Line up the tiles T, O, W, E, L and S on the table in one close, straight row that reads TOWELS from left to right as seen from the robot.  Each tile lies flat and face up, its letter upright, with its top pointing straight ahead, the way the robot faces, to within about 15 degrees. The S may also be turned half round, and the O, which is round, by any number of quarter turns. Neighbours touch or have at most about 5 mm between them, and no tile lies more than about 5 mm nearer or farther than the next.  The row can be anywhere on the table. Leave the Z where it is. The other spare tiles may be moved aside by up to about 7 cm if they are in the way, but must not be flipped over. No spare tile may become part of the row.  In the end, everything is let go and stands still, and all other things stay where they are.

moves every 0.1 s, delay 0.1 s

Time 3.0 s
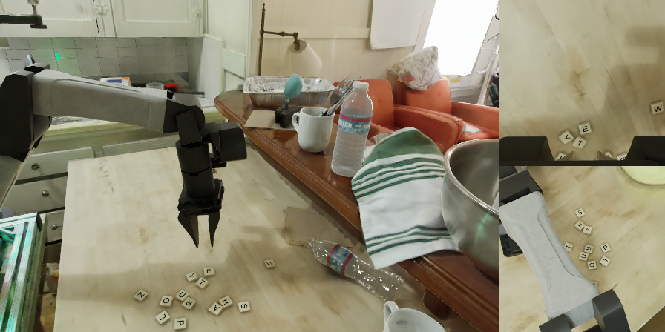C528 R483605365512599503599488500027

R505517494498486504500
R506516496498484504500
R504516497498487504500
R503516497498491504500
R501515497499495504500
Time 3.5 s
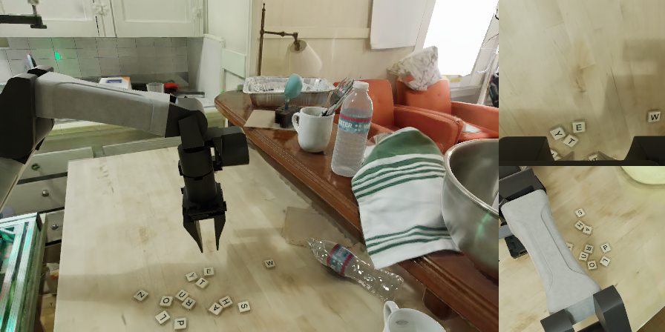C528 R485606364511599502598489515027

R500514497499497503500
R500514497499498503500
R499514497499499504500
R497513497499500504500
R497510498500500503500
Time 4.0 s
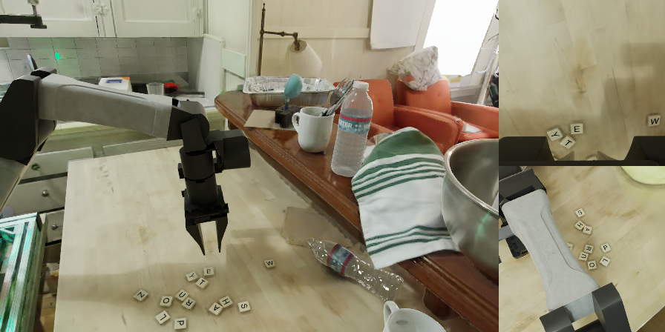C528 R486609364509600502598491518027

R498503499
R498501500
R498501500
R498501501
R498501501
R498501501
R498501501
R498501500
R498501500
R498500500
hold
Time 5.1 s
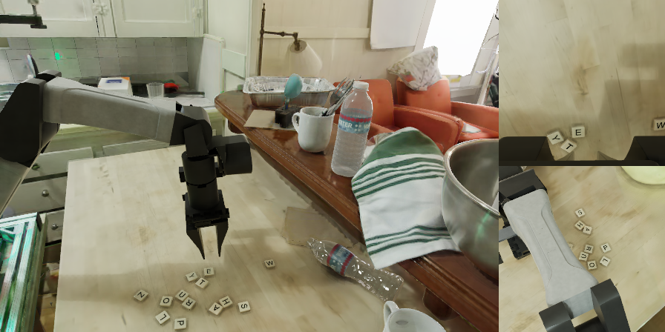C528 R486610364508600502598492518027

R498508499499500502500
R497515498499500504500
R498515498499500504500
R499518498499500505500
R499518497499500504500
R499517497499500504500
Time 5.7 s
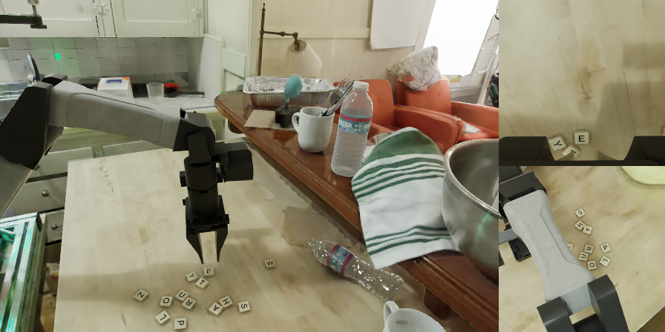C528 R485614363504600501598496518027

R500514498499500503500
R500514498499500503500
R500514498499499503500
R501510499
R501510499
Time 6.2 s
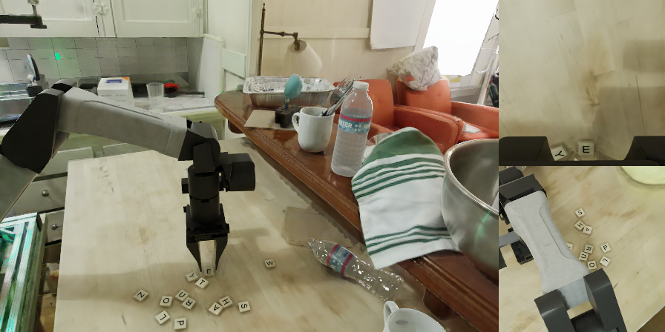C528 R484618363500600501598500518027

R501510499499500502500
R501509498
R501507499
R502504499
R502502499
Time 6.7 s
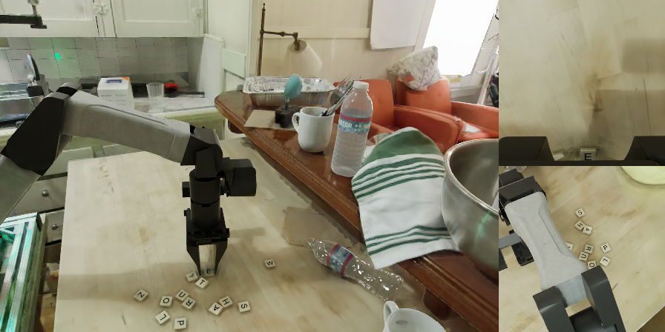C528 R484620363498600500598502518027

R502502499
R502502499
R502502499
R502501499
R502501499
R502501499
R502501500
R502501500
R502501500
R502501500
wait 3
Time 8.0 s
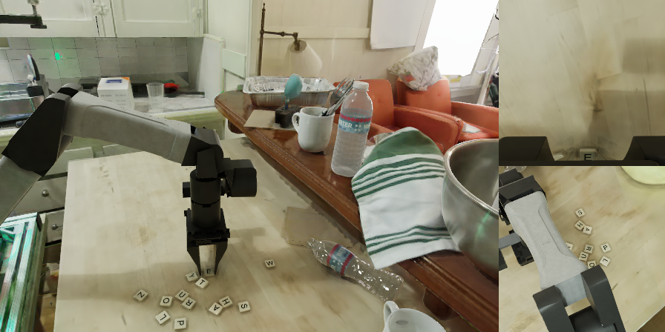C528 R484621363498600500598502518027

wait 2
R501501500500500499482
R501501500500500499482
R497501499500500501493
R497501499500500501494
R497501499500500501495
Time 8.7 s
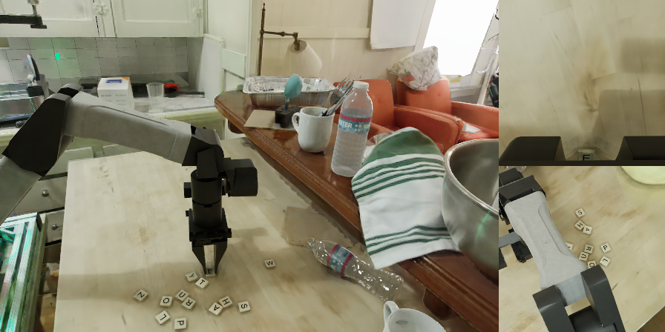C528 R485621363499600500598500518016

R497501499500500501495
R501479500501500495504
R505457501502500489500
R504443501503503486500
R503429501504507482500
R495437501505515484500
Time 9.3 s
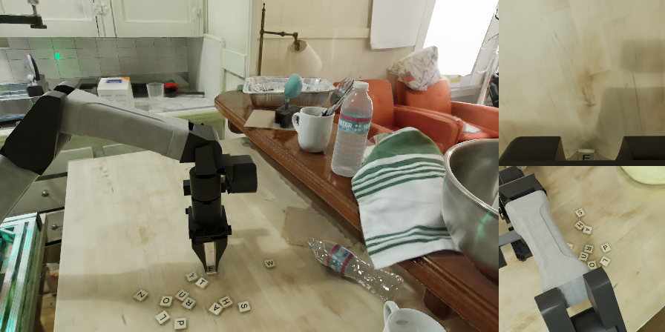C528 R486614363505600501598495517016

R486453501505522489500
R474473501505526495500
R467484501505528499500
R463485503506530499500
R464480505506530496500
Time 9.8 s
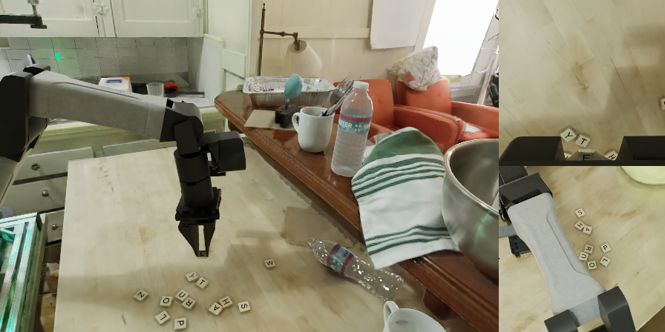C528 R479609362509600502599491489016

R463481507506530496500
R462485508505530498500
R463492509505530500500
R464496511505530501500
R468496513504530501500
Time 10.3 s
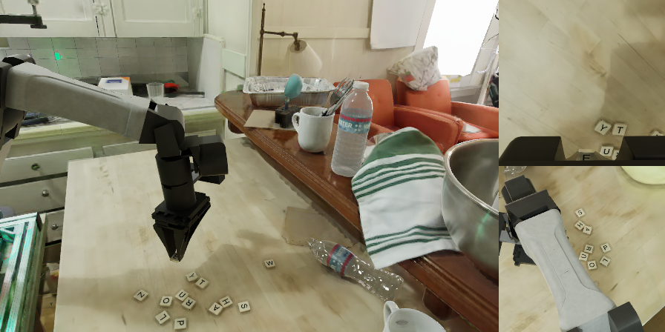C528 R467611361507600502589495454016

R472493515504528500500
R481489514504521498500
R485489514503522497500
R489489515503522497500
R490489514503519497500
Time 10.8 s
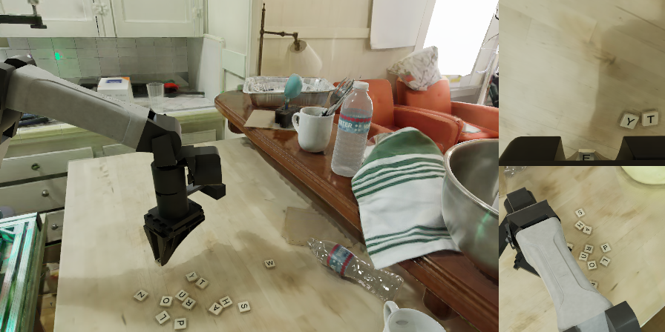C528 R460614364503600502572499430016

R491490514503518497500
R491492514503518498500
R490494514502518499500
R491494513502514499500
R492496513502514499500
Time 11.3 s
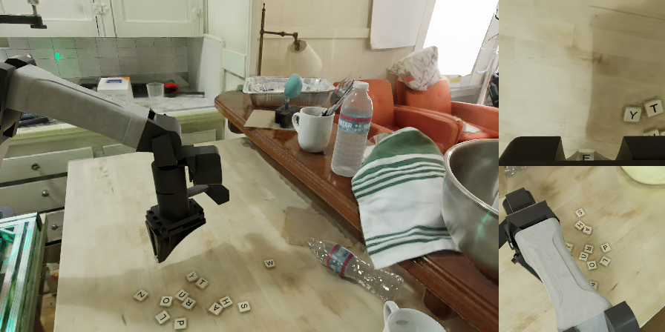C528 R459614366504600502556500417016

R492498513502515499500
R492498512502513500500
R491498510501509500500
R492497509501505500500
R492497508
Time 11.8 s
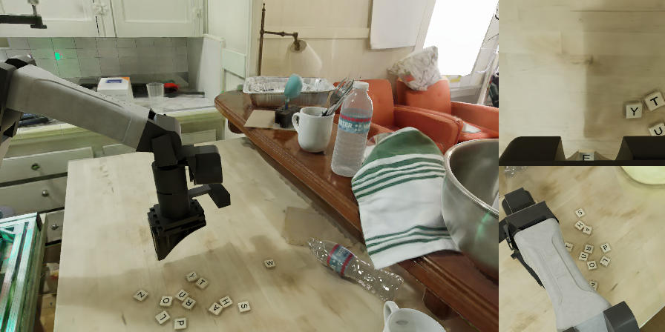C528 R459615368505600502544500410016

R493497507
R493497507
R495496505
R497495503
R499494502
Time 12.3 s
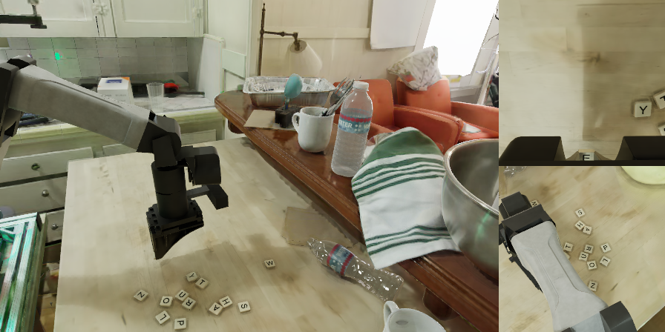C528 R457616369503600502543501410016

R500493501
R502492501
R502493500
R501496500
hold
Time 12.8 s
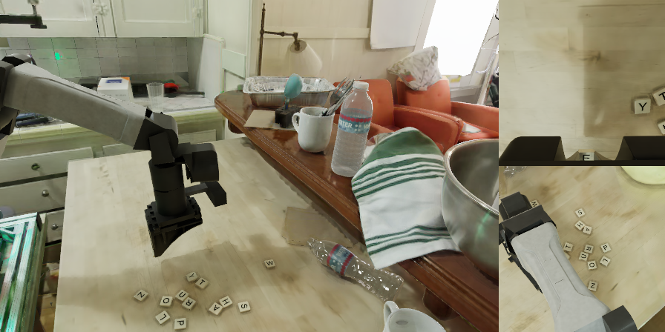C528 R457614369505600503543500410016

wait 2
R501506501500500502500
R501510501
R501512502500500503500
R500515501499500504500
R498518501499500505500
R498521501498500506500
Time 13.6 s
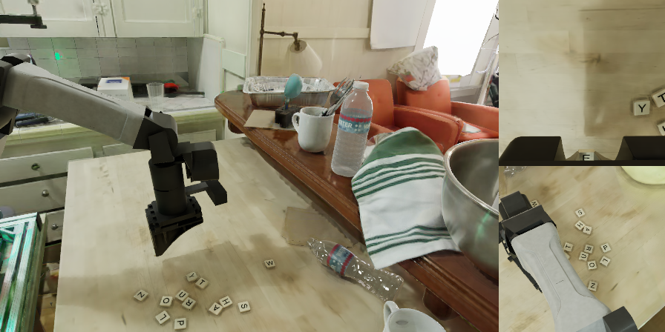C528 R458614370505600503543501410015

R497522501498500507500
R496522500498500507500
R497518500498500506500
R498515499499500505500
R499514500499500504500
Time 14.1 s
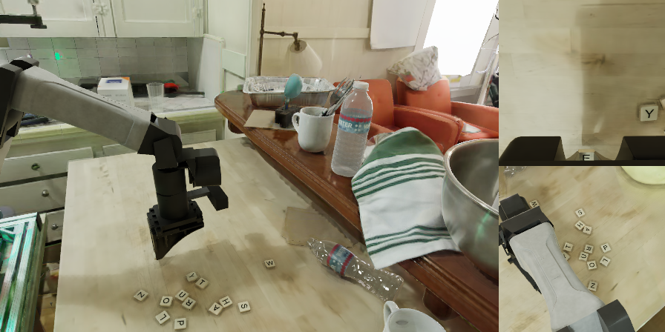C528 R457617370503600503543501410015

R500513500499500503500
R500513500499500503500
R500513500499500503500
R499513500499500504500
R499513500499500504500
